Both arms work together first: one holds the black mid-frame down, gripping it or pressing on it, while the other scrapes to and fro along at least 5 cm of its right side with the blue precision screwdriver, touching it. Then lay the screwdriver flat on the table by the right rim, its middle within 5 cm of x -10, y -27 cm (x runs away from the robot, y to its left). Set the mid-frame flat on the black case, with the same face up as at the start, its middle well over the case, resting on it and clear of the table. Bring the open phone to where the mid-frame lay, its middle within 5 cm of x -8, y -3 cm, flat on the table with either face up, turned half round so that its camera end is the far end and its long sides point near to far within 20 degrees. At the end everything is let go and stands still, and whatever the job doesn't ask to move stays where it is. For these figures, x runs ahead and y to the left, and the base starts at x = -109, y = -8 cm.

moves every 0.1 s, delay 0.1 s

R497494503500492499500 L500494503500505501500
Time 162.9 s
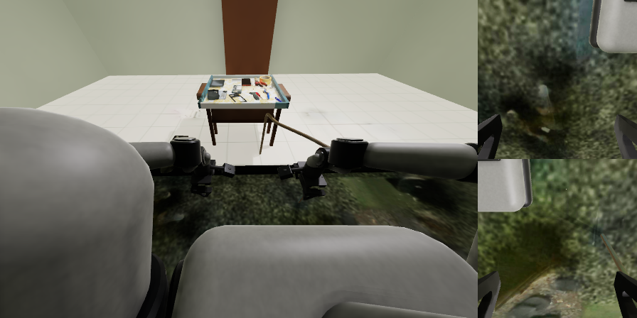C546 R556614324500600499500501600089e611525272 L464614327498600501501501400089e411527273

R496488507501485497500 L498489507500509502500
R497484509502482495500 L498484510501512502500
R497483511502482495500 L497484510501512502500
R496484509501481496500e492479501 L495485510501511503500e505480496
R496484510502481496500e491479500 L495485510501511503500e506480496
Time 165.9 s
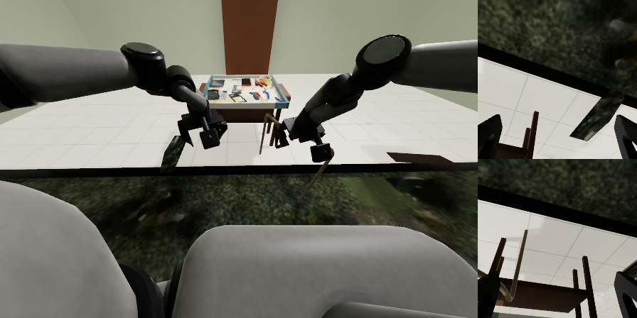C546 R537573343489594532405500468089e603506273 L467573345494599515408501460089e415507269

R500500502 L497499502
R500499502 L497499502
L497499502
L497499502
L498499502
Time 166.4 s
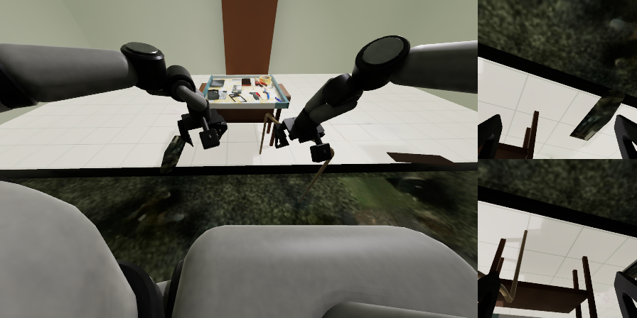C546 R537574343489594532405499468089e603506273 L467573345494599516408501460089e415507269

L499499502
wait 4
B505499500
B510498500
B515497500
B518496500
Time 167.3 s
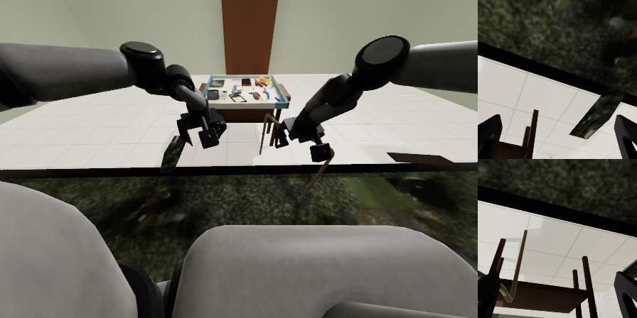C546 R537574344489594532405499468089e603506274 L467573347494599516408501460089e415507270

B519496500
B519496500
B519496501
B519496501
B519496500
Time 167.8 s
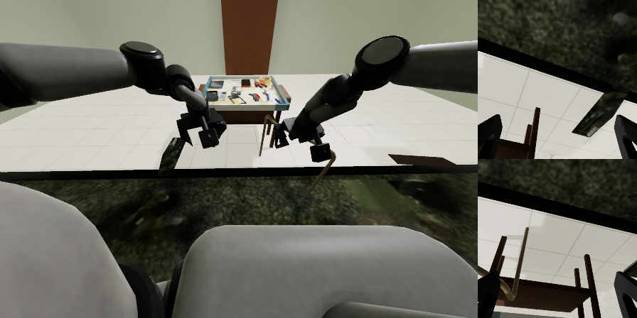C546 R540573337489594532405499469089e605505266 L470572340494599516408501461089e418506263

B519495500
B519495501
B519495501
B519496500
B519496500
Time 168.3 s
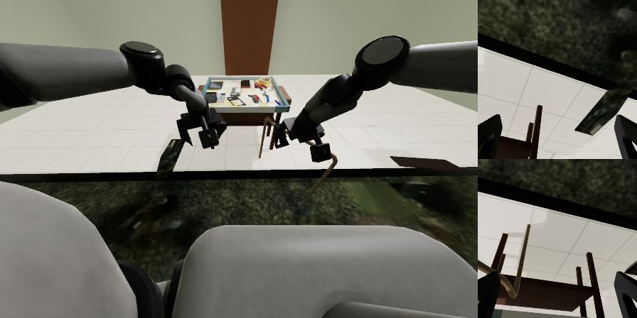C546 R542574340489594532405499468089e608506270 L472573343494599516408501460089e420507266

B519496500
B519496501
B519496501
B519496500
B520495500
